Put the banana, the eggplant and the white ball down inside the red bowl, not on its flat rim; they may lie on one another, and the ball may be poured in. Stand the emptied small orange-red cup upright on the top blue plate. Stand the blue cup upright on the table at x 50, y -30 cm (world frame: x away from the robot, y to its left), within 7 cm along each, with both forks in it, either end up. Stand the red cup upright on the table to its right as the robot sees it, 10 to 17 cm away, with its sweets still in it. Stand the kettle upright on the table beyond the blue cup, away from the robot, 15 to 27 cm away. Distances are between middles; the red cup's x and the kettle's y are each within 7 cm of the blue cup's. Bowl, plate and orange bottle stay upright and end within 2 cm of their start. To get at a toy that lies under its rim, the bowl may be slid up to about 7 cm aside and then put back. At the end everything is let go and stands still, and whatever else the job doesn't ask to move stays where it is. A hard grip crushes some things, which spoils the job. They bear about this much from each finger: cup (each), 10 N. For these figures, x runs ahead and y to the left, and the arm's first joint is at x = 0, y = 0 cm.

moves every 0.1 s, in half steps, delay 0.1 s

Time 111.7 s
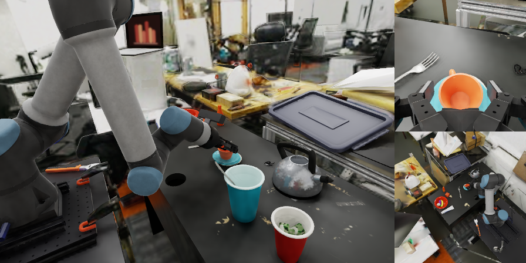C525 R518594427554564554570500429076

R442396487499532503486
R447408517498548504486
R449418539499558505490
R461440536498548504495
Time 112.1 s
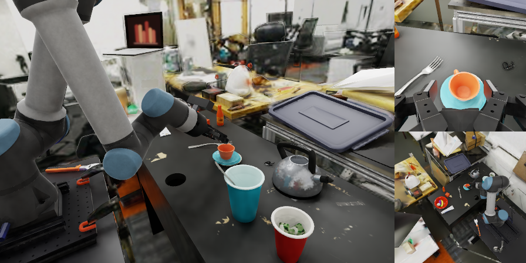C525 R512583425559566547562501422064

R472458528499534503500
R483474514500520500500
R491484508500510500500
R495490503
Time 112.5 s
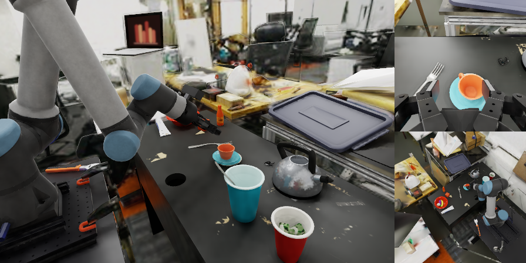C525 R508578429565567536548501412062

R496492500
R497494499
hold
hold
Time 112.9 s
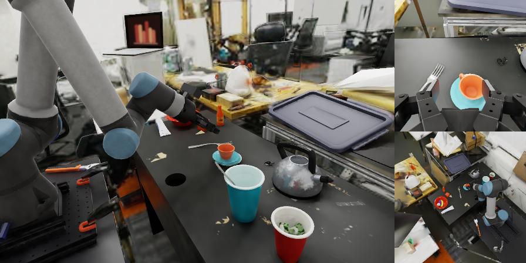C525 R508577429565567535547501412062

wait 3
R500506504
R496518516500506504500
R487536533499516510500
R476554555497526515500
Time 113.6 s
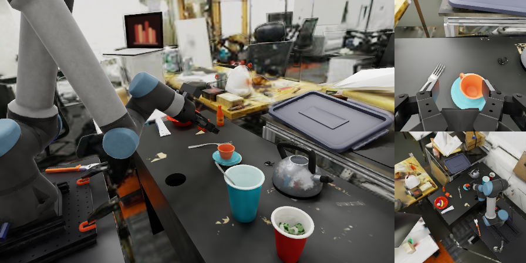C525 R507578430565568535546501411062

R464570574497536518500
R451582591497544518500
R438586601495550515500
R425582606493554508500
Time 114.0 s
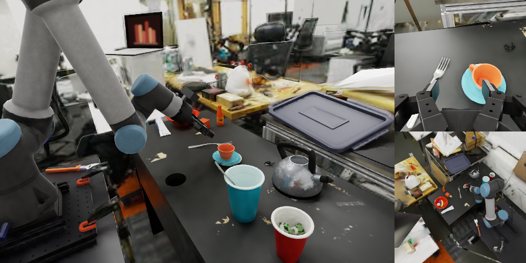C525 R502586439564573524532503405062

R417574604494554501500
R414562598495552496500
R415550588497546490500
R425536574497538488500
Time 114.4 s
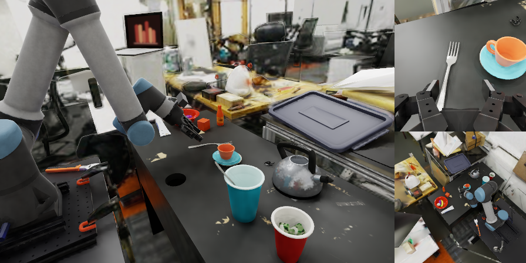C525 R494594450566574509512501401062

R441526555498528489500
R461516536499518491500
R477510520499510494500
R488506511500506496500
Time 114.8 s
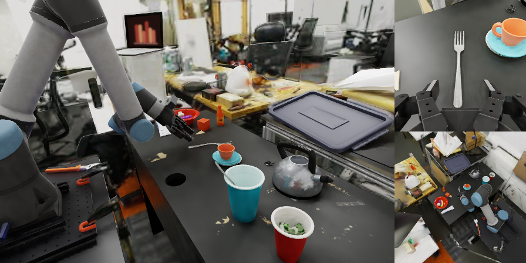C525 R486597457570572500499500400062

R494504506
R498504504
R499502503
hold
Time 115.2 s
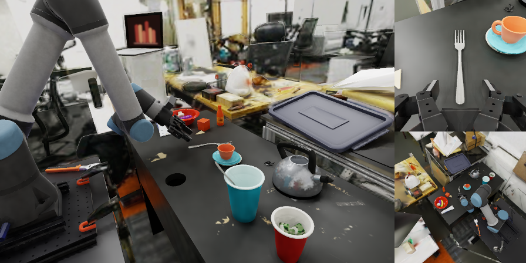C525 R485598458571571498498500400062

hold
hold
hold
hold
R512502500501500502466
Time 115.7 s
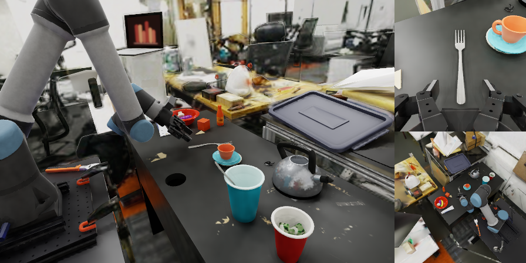C525 R485598458571570498497500400062

R523504500501498502466
R532506500500498500466
R540510498
R545512497498498501477
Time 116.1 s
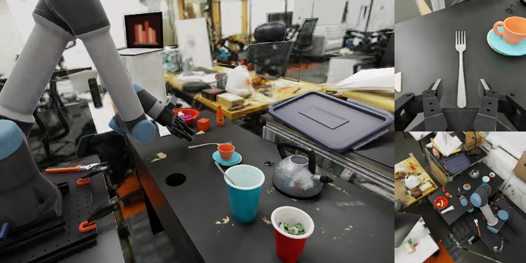C525 R488598458571570499498500400036

R545512497498500501492
R545516497
R545518497
R542520497
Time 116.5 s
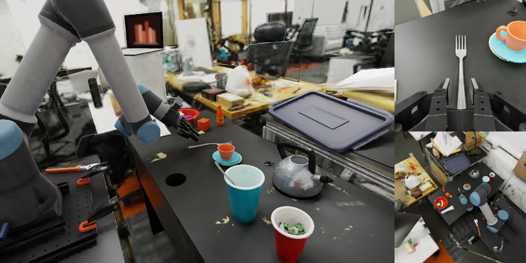C525 R492599458571570499498500400028

R537526497
R535532496
R531534498
R524530498
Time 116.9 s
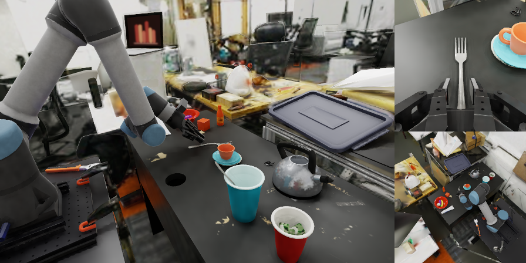C525 R498603458571571498498500400028

R518526499
R511518498500498500472
R508512498500498500472
R503508498500498500472
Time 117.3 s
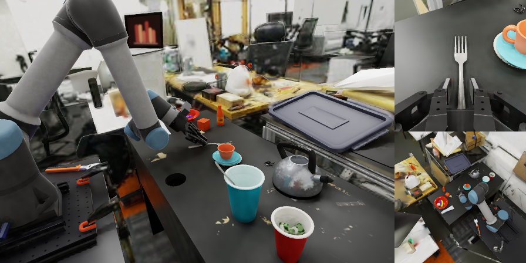C525 R499605458571571498498500400028

R503504498
R502502499500500500483
R501502497500500500492
R501502497500500500492
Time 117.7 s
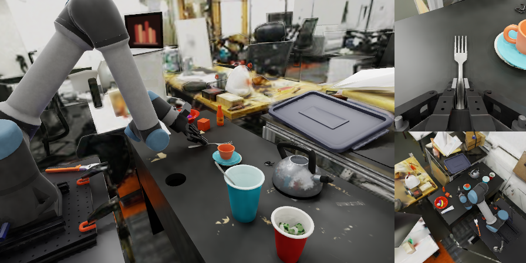C525 R500606458571570499498500400008

R501502497500500500492
R499484498
R499466498
R499442498
R499420498
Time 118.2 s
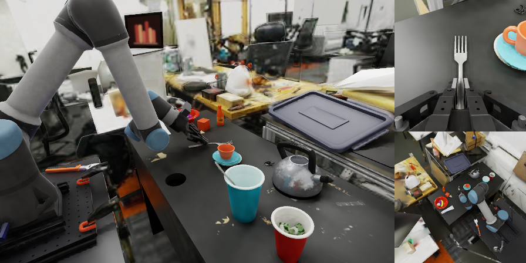C525 R500604458571570499498500400008

R505398469500500516492
R512382437499498531492
R519376401498498545492
R522374374499496554492
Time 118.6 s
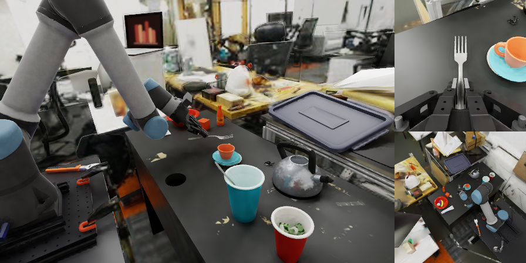C525 R502592454565576499499499400008

R516404396500498544492
R515406385501498546492
R515408378499498547492
R521400365500496551492
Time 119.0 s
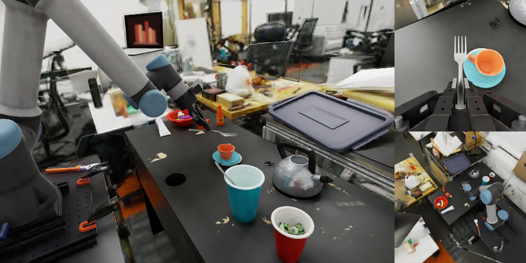C525 R504582441551586499500499400008

R525392352498496557492
R519414385500498544492
R521412380501498546492
R520408375499498547492
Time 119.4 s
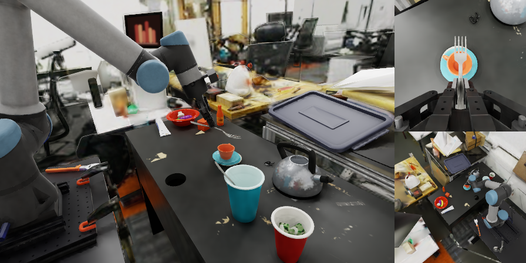C525 R507571426531595499502498400008

R524402361500496551492
R528394348500496556492
R520414382500498544492
R520412378501498546492
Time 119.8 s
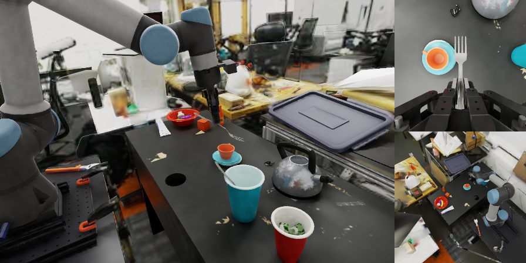C525 R510561410510599498503498400008

R522410374499498547492
R526406360498496552492
R528400348498496557492
R521420380498496545492
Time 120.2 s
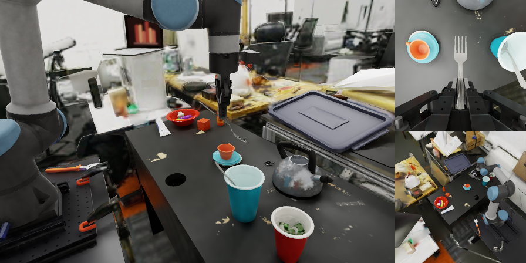C525 R514549392488599498505498400008

R520418378499498547492
R521416372500498548492
R525408359499498554492
R527402346499496558492
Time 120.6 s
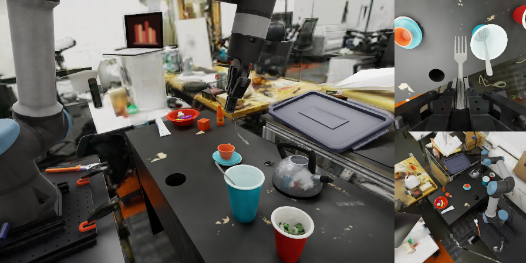C525 R517539377468595497506499400008

R521422380498496545492
R512446417499498531492
R505468453501498518492
R502482476501500509492
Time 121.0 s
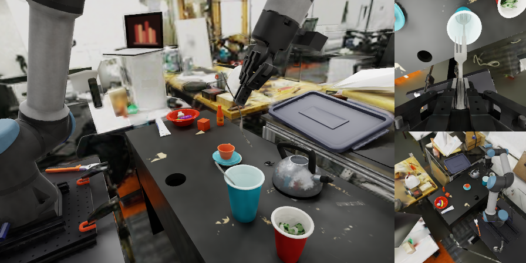C525 R520531363452587496507500400008

R500490488
R499494494
R499498498
hold
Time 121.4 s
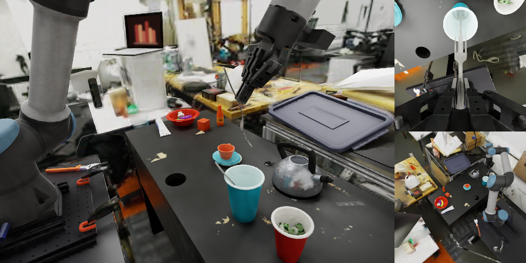C525 R520529362450587497507500400008

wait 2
R503522501
R512578500
R518654499
R515728498
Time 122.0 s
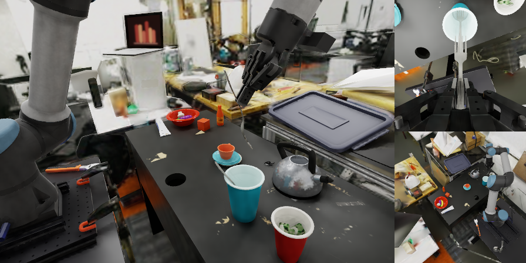C525 R521534361450587497507500400008

R505774501
R499724503
R487712505
R481666507
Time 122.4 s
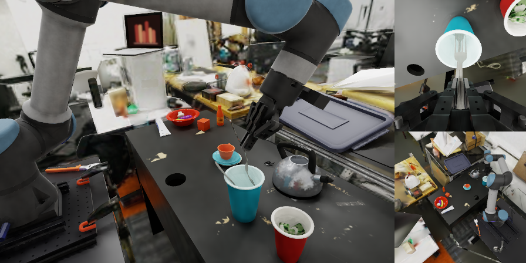C525 R522563361450587497507500400008

R482616506
R487574505
R490540503
R495522503
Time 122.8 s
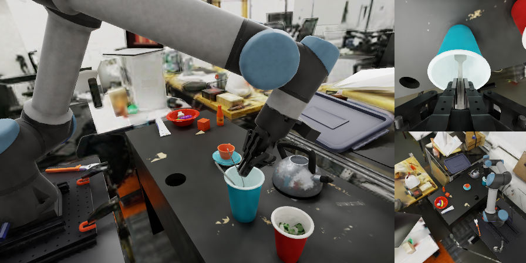C525 R520576361450587497507500400008

R497512502
R498508504
R499504503
hold
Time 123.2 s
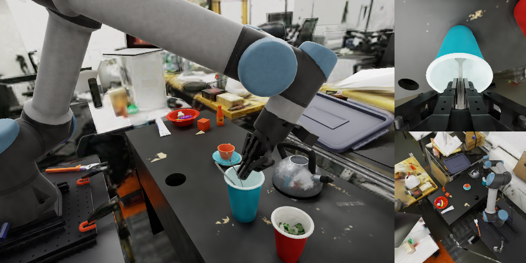C525 R520578361450587497507500400008

hold
R500500500500500500518
R500500500500500500518
R500500500500500500518
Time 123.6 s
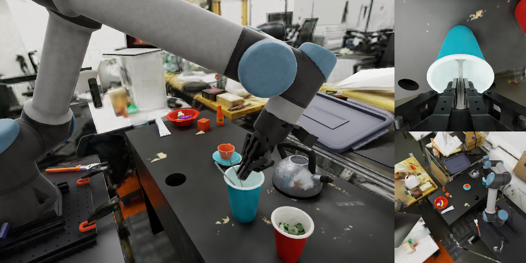C525 R520578362450587497507500400008

R500500500500500500518
R500500500500500500513
hold
R500456500
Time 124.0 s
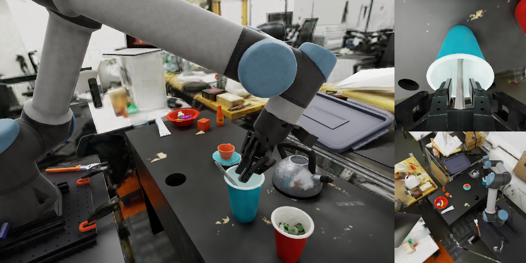C525 R520578362450587496507500400026

R500410500
R500376500500500500540
R502354499499500498540
R502348499499500498540
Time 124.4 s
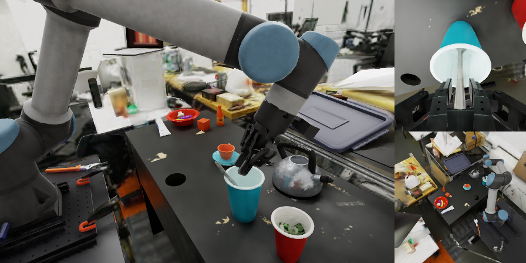C525 R520569362449586497507500400026

R502346499499500498540
R502380499499500498540
R500414500499498498533
R500446500499498498519
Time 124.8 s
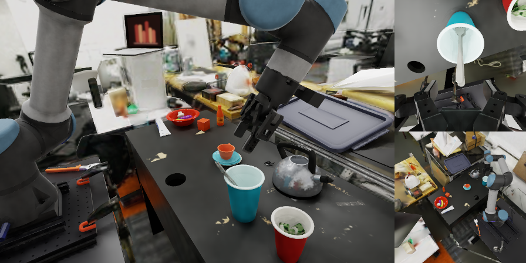C525 R520555362449586497507500400066

R500468500499498498519
R502480499499500498512
R502484499
R502488499
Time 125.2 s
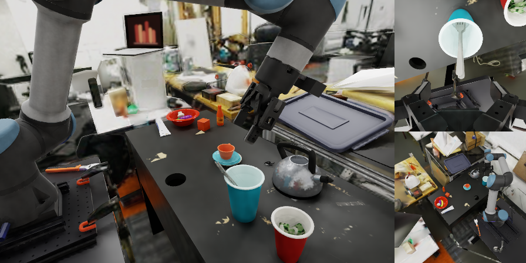C525 R520550362449586496508500400085

R502492499
hold
hold
hold
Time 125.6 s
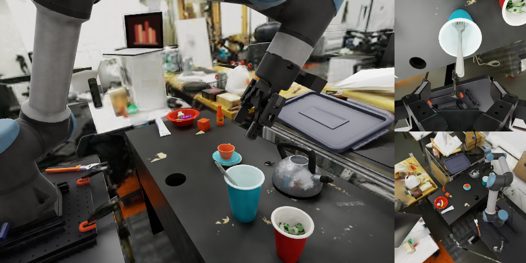C525 R520549362450587496508500400085

hold
hold
hold
hold
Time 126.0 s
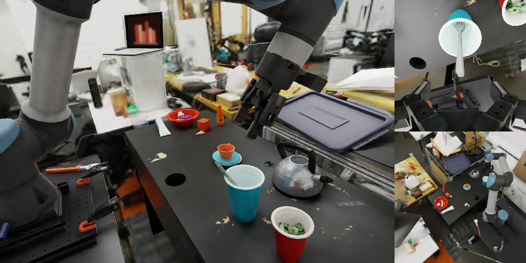C525 R520549362450587496508500400085

hold
hold
hold
hold
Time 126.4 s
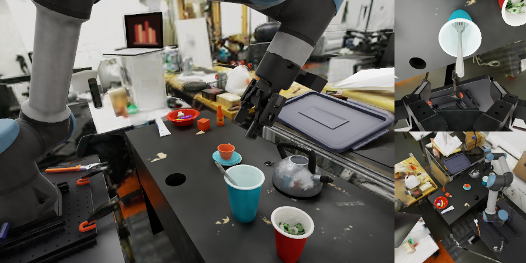C525 R520549362450587496507500400085

hold
hold
hold
hold
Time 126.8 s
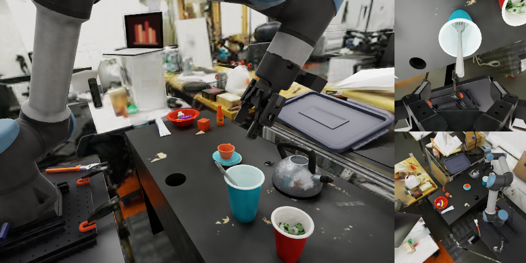C525 R520549362450587496507500400085

done
